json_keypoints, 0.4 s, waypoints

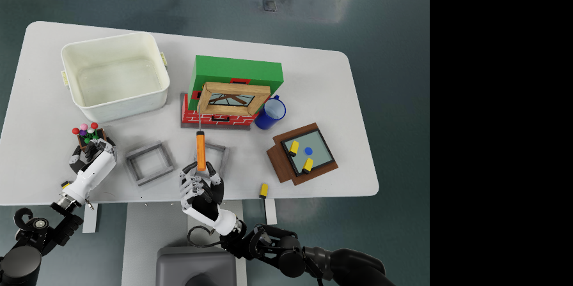R 330 89 204, 98 3 21, -2 100 -6, 17, tips -63 125 174, -72 165 192, -67 123 143, -86 121 132, -107 126 124. L 410 359 32, 80 34 -50, 39 -92 0, 65, tips 29 98 190, 31 195 198, 40 128 150, 61 130 141, 82 136 135. Camera 195 170 748, 31 -19 -93, 0 -98 20
{"right": {"points": [212.9, 85.2, 178.7, 330.6, 70.8, 204.8, 329.9, 107.9, 202.4], "thumb": [-63.3, 124.7, 173.8], "index": [-72.3, 164.9, 191.5], "middle": [-66.5, 122.9, 143.1], "ring": [-86.4, 121.2, 132.4], "little": [-107.2, 125.8, 123.9]}, "left": {"points": [314.2, 318.8, 92.3, 426.5, 320.1, 32.1, 393.0, 398.7, 31.9], "thumb": [29.5, 98.0, 190.2], "index": [30.7, 195.0, 197.9], "middle": [39.8, 128.4, 149.8], "ring": [60.5, 130.2, 140.8], "little": [81.5, 135.6, 134.6]}}

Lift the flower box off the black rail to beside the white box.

{"right": {"points": [213.2, 85.3, 178.3, 330.6, 79.2, 204.2, 330.3, 99.2, 202.8], "thumb": [-63.4, 124.6, 173.9], "index": [-72.3, 164.8, 191.5]}, "left": {"points": [314.0, 318.8, 91.6, 430.7, 309.1, 31.1, 388.1, 409.6, 31.2], "thumb": [28.8, 91.9, 189.0], "index": [28.4, 204.3, 194.2]}}
